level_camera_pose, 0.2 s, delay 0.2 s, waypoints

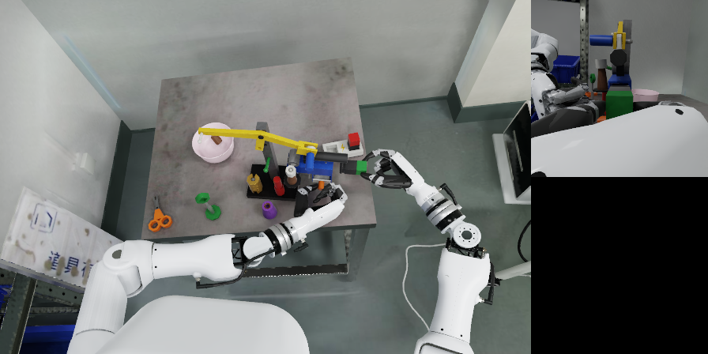R 106 798 423, -96 -27 12, 14 -5 99, 24, tips -39 127 189, -45 170 207, -50 121 152, -70 125 143, -91 130 136. L 8 857 411, 9 34 94, 96 21 -17, 13, tips 22 104 201, 22 153 212, 33 118 159, 55 122 155, 77 127 151. Camera 908, -13 88 46, 99 15 0
R526699356404473512514495599024t500500500i500500500m500500500r500500500l500500500 L502714353509534594596521483013t500500500i500500500m500500500r500500500l500500500

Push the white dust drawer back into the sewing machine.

R523700356405472513516494599000 L502714353509533594596520484000
